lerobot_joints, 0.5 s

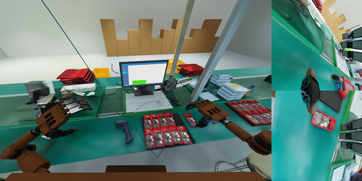R joints 98 -20 -109 -105 -30 5 87, 486 -498 53, -14 -6 -99, -80 59 8, 109, tips -129 -33 146, -218 -156 114, -194 -188 113, -168 -215 99. L joints -91 -91 -157 92 -111 -114 -78, 439 424 116, 33 -1 -94, 94 1 33, 121, tips -131 38 143, -217 178 106, -191 208 105, -161 233 94. Torso joints 513. Base. Camera 83 -2 672, 79 0 -61, 0 -100 0
{"right_j1.pos": 98.0, "right_j2.pos": -20.1, "right_j3.pos": -109.4, "right_j4.pos": -104.9, "right_j5.pos": -30.1, "right_j6.pos": 5.5, "right_j7.pos": 87.0, "right_grip.pos": 96, "right_thumb_x.pos": -128.9, "right_thumb_y.pos": -33.4, "right_thumb_z.pos": 145.7, "right_index_x.pos": -217.8, "right_index_y.pos": -156.4, "right_index_z.pos": 114.1, "right_middle_x.pos": -194.2, "right_middle_y.pos": -188.2, "right_middle_z.pos": 113.0, "right_ring_x.pos": -168.2, "right_ring_y.pos": -215.0, "right_ring_z.pos": 99.5, "left_j1.pos": -90.7, "left_j2.pos": -91.2, "left_j3.pos": -157.3, "left_j4.pos": 91.9, "left_j5.pos": -110.5, "left_j6.pos": -114.5, "left_j7.pos": -77.8, "left_grip.pos": 100, "left_thumb_x.pos": -131.5, "left_thumb_y.pos": 37.7, "left_thumb_z.pos": 143.2, "left_index_x.pos": -216.8, "left_index_y.pos": 178.1, "left_index_z.pos": 106.1, "left_middle_x.pos": -190.8, "left_middle_y.pos": 208.3, "left_middle_z.pos": 105.4, "left_ring_x.pos": -161.4, "left_ring_y.pos": 232.8, "left_ring_z.pos": 93.6, "t1.pos": 513.1, "forward.pos": 0.0, "left.pos": 0.0, "turn_left.pos": 0.0}

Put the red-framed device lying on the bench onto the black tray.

{"right_j1.pos": 93.9, "right_j2.pos": -26.6, "right_j3.pos": -104.6, "right_j4.pos": -100.8, "right_j5.pos": -35.5, "right_j6.pos": 0.6, "right_j7.pos": 86.3, "right_grip.pos": 95, "right_thumb_x.pos": -128.9, "right_thumb_y.pos": -33.5, "right_thumb_z.pos": 145.6, "right_index_x.pos": -217.8, "right_index_y.pos": -156.4, "right_index_z.pos": 114.1, "right_middle_x.pos": -194.6, "right_middle_y.pos": -188.4, "right_middle_z.pos": 112.7, "right_ring_x.pos": -168.2, "right_ring_y.pos": -215.0, "right_ring_z.pos": 99.5, "left_j1.pos": -90.7, "left_j2.pos": -91.2, "left_j3.pos": -157.3, "left_j4.pos": 91.9, "left_j5.pos": -110.5, "left_j6.pos": -114.5, "left_j7.pos": -77.8, "left_grip.pos": 100, "left_thumb_x.pos": -131.5, "left_thumb_y.pos": 37.7, "left_thumb_z.pos": 143.2, "left_index_x.pos": -216.5, "left_index_y.pos": 177.9, "left_index_z.pos": 106.4, "left_middle_x.pos": -190.6, "left_middle_y.pos": 208.1, "left_middle_z.pos": 105.6, "left_ring_x.pos": -161.4, "left_ring_y.pos": 232.8, "left_ring_z.pos": 93.6, "t1.pos": 513.1, "forward.pos": -0.1, "left.pos": 0.0, "turn_left.pos": 0.0}
